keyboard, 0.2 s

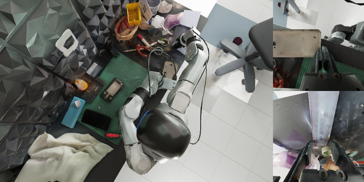R 234 904 448, -20 96 17, -66 0 -75, 41. L 143 866 187, 38 92 -3, -25 7 -97, 1. Camera 921, 0 98 19, 100 0 0

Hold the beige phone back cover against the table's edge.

R> x41 L> d22 f13 s35 k2 e12 j1 x1
